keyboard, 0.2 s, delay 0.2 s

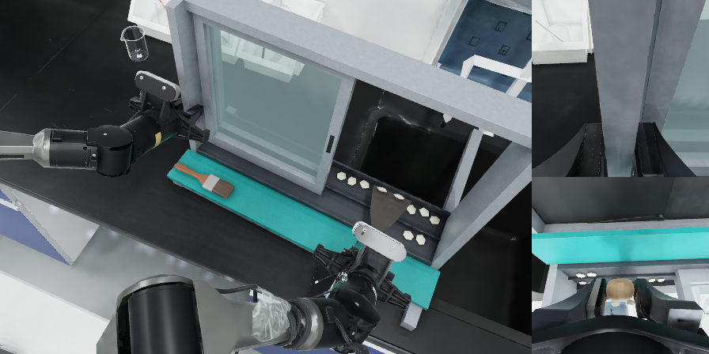R 197 705 281, 32 70 64, -87 -4 49, 26. L -122 649 567, 44 41 80, 88 0 -48, 15. Camera 817, 3 84 54, 100 -4 0

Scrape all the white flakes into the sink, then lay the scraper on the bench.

R> d10 r1 w18 x26 L> x15
